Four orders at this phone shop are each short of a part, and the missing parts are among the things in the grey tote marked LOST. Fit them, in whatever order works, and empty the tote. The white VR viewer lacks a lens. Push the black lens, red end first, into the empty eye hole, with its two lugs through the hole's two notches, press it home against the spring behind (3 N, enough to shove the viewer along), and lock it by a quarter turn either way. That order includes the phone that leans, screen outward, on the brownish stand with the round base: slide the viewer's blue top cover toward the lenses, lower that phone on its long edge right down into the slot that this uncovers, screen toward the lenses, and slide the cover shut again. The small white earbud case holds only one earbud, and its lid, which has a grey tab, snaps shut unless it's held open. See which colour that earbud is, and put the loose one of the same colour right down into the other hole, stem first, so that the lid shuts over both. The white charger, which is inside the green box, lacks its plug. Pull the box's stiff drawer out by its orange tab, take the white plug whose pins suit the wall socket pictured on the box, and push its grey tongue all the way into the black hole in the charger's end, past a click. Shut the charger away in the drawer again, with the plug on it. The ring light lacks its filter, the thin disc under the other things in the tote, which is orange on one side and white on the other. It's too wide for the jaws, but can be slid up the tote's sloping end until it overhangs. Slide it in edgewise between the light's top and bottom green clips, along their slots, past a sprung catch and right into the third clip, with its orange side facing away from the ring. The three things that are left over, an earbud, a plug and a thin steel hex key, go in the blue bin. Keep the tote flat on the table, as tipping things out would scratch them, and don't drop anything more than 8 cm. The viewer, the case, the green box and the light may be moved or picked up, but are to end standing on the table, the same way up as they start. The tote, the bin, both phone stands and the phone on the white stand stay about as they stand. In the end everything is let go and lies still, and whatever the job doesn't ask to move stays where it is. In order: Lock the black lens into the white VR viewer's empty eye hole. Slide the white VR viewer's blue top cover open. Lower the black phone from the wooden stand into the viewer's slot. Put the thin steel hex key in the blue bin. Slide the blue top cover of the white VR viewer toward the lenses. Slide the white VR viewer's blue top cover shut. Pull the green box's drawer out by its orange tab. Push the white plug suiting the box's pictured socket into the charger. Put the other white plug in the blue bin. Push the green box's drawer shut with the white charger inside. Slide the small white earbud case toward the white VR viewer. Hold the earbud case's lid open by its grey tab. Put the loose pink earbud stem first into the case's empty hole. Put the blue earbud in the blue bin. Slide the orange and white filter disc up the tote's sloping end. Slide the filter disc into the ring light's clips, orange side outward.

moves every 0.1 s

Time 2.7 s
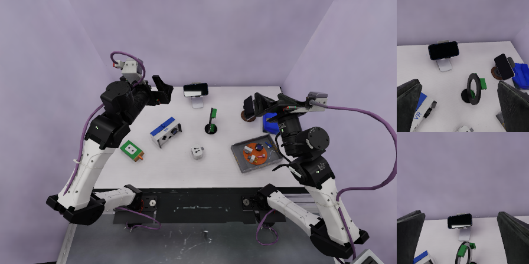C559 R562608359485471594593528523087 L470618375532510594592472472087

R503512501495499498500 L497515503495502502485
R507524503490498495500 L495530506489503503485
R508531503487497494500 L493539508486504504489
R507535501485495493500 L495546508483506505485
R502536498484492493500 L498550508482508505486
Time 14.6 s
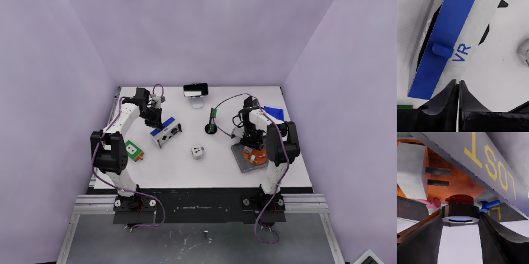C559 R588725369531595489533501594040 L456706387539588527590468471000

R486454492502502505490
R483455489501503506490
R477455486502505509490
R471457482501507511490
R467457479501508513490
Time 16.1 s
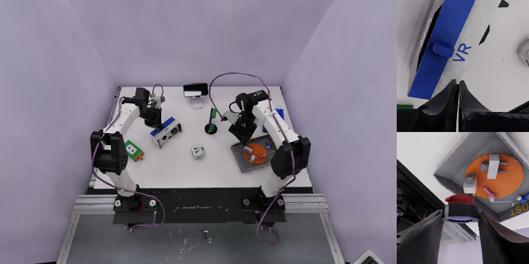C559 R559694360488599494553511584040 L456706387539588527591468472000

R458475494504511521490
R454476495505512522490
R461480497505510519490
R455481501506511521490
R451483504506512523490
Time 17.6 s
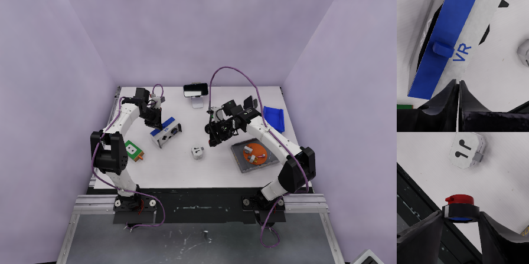C559 R520695359442580514568539562040 L456706387539588527591468472000

R444490520510509525490
R442489521511510526490
R441489522512510526490
R441490523512510526490
R441490526512511525490
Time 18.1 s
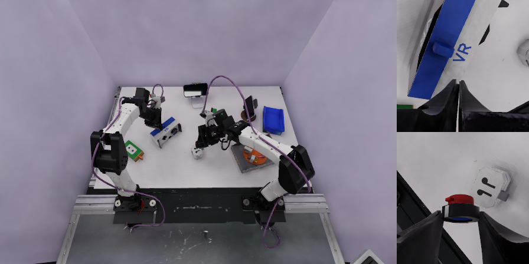C559 R503701360430567523566549557040 L456706387539588527591468472000

R441494528512512524490
R454492525510509519490
R456493524510509519490
R455492525510509520490
R449497524511510521490
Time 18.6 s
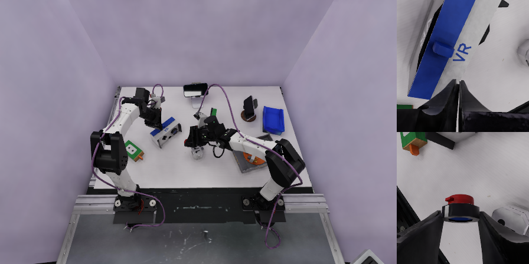C559 R489708365423555532563557553040 L456706387539588527591468472000

R458495518509508518490
R459494518509508518490
R458491521510509520490
R455493523511509521490
R461494517510507518490
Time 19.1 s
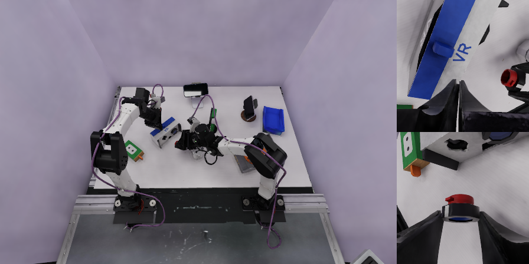C559 R477718367421547539561562549040 L456706387539588527591468472000

R466489516509507517490
R469481517510506517490
R470481517510506516490
R472482515509505515490
R473478515509505514490
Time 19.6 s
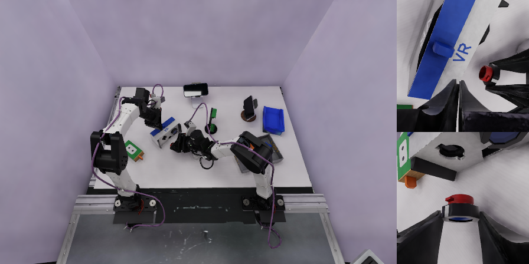C559 R470724369420541544559565547040 L456706387539588527591468472000

R476474515509504514490
R477473515509504514490
R478473513508503513490
R478474512508503513490
R478475511508503513490
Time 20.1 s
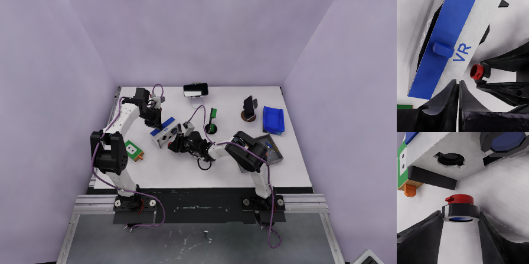C559 R467726371420537547558567547040 L456706387539588527591468472000

R480474510508502512490
R483473510507502511490
R485471509507502511490
R486469509507502511490
R486470509507502510490
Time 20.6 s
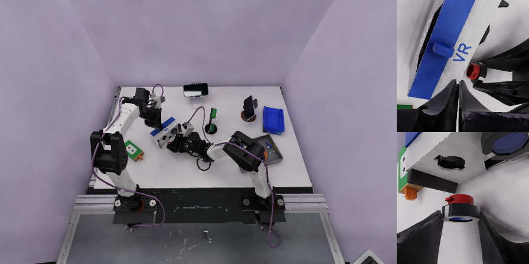C559 R466726371420536548557567546040 L456706387539588527591468472000

R487472508507501510490
R488474507507501509490
R491480505505501507490
R495488503503501504490
R498494502
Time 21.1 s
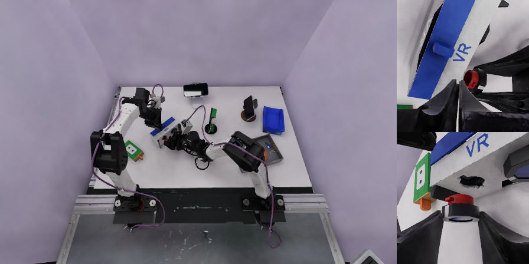C559 R462719373418527550553569550040 L456706387539588527591468472000

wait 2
R501502500
R501502500
R501502500
R501502500
R501502500
R501502500
R501502500
R501502500
R501502500 L499510500
R501502500 L499518501
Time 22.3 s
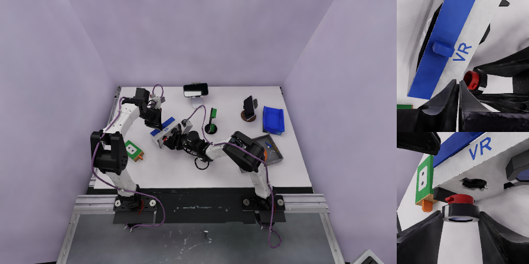C559 R462719373418526551552569550040 L455707386539588526591468472000

R501502499 L499518502
R500502499 L500514506
R500502499 L500511510503500500500
R500504504500500500490 L500513509
R501506508 L500513508
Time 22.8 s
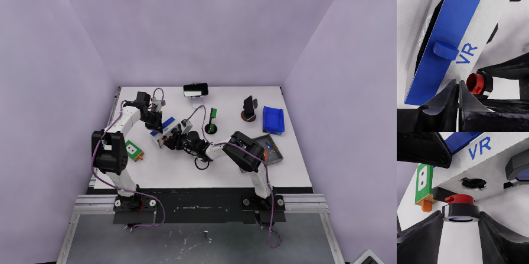C559 R462719373418526551553569550040 L455712385539588526591468472000

R500506508 L500512507
R498503508502499502490 L500510507
R498499510502499503490 L500508507
R498497511503499504490 L500507507
R497496511503498504490 L500508506
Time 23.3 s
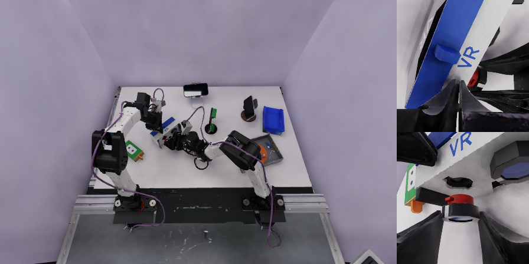C559 R462724375419528551554569548040 L455712386539588527591468472000

R496494510504498504490 L500508505
R496493509504498504490 L500507503
R497492507504498504490 L499506502
R498491505504498504490 L499506501
R498491505503498503490 L499506501
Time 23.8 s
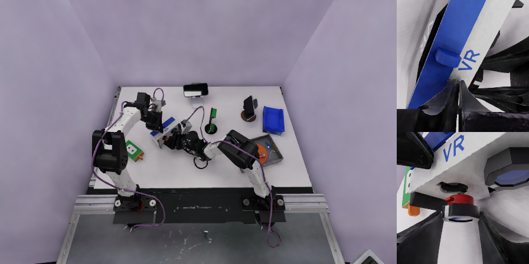C559 R461725376418527550553569549040 L456713387540587528590468472000

R498490504503499503490 L499506501
R499490504503499503490 L499506501
R499492504503499503490 L499506501
R500492503503499502490 L499506501
R500494503502499502490 L499506501
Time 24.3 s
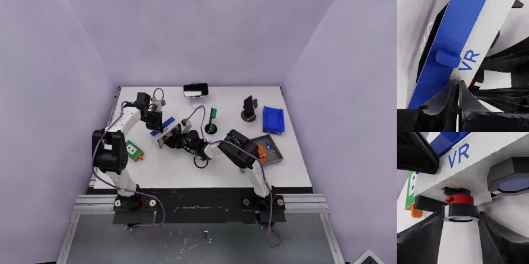C559 R461723377417524550551570550040 L456713387540587528590468471000

R499497501 L499506501
R499498500 L499506501
L499506501
L499506501
L499506501
L499506501
L499506501
R499501500 L499506501
R498501501 L499506501
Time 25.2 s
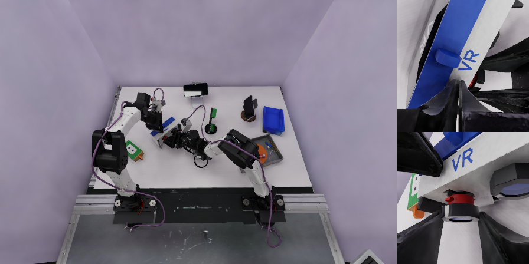C559 R460722378416523550550570552040 L456713387540587528590468471000

R498501502 L499506501
R497501502 L499506501
R498502502 L499506501
R498503502 L499506501
R498502502 L499506501
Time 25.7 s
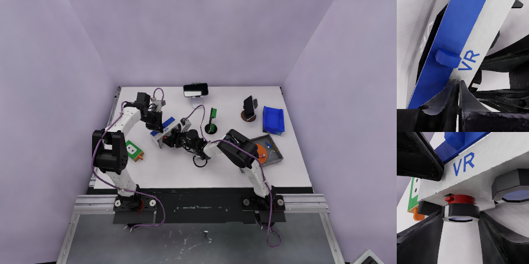C559 R459722378416522550549570552040 L456713387540587528590468471000

R498501503 L499506501
R498501503 L499506501
R498501503 L499506501
R498501502 L499506501
L499506501
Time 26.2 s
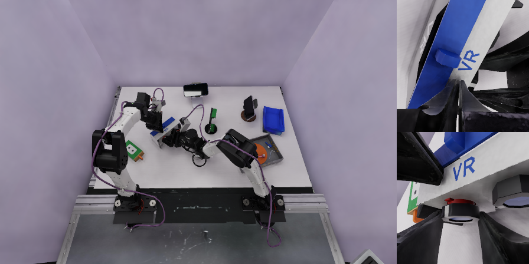C559 R458722379416522550549570552040 L456713387540587528590468471000

L499506501
L499506501
L499506501
L499506501
L499506501
L499506501
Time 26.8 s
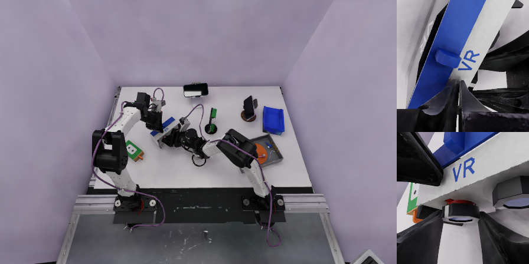C559 R458723379416523550549570552040 L456713387540587528590468471000

L499506501
L499506501
L499506501
L499506501
L499506501
R500500501 L499506501
R498500503 L499506501
R497500504 L499506501
R496500505 L499506501
R497500504 L499506501
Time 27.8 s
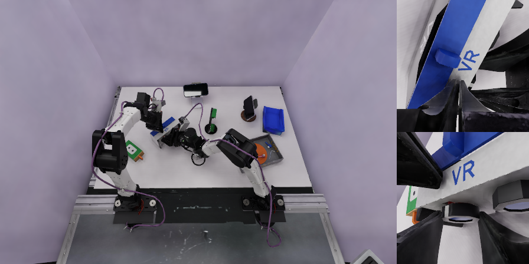C559 R458723380416524549550570551040 L456713387540587528590468471000

R498500504 L499506501
R499500503 L499506500
R499500502 L499506500
R499500503 L499506500
R499500503 L499506500
R499500502 L499506500
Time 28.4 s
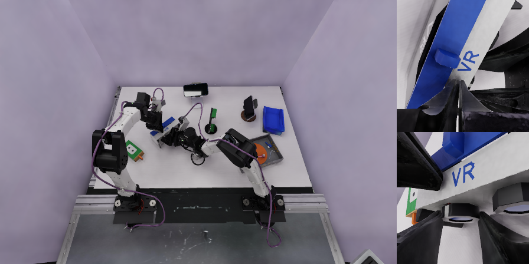C559 R457723380417524549550570551040 L456713387540587528590468471000

L499506500
L499506499
L499506499
L499506499
L499506498
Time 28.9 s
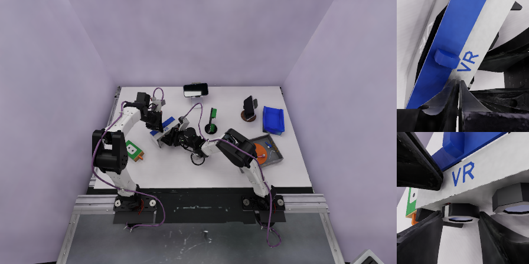C559 R457723381416523550550570552040 L456713387540587529590468471000

L499506498
R499500499505500494490 L499506498
R498499497511500489490 L499506498
R498499497516500484490 L499506498
R500499498519501480490 L499506497
R501499498520502478490 L499501496497501501500
R503500497521502475490 L500495495497501501500
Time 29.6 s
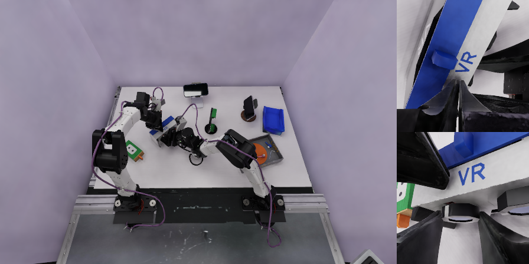C559 R456723382419525554558554562040 L455713389540587530590468471000

R503500495522501474490 L499490494497501501500
R504499495522501474490 L500485493497501501500
R505499494516500479490 L500479493497501501500
R506500494510500485490 L501474493
R506499494505500489490 L501469495
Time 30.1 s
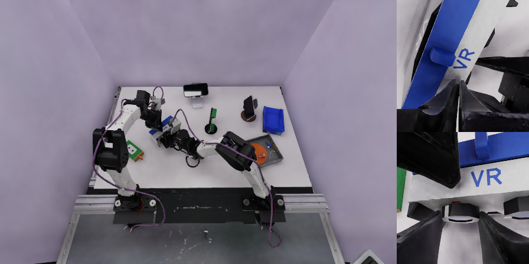C559 R456723382424527559565529570040 L455711388539588527591468473000

R506499493502500492490 L501467496
R506499493506501487490 L500466495
R506499492511501483490 L500465494
R506499493515501479490 L500464492
R506499493517501478490 L499464491
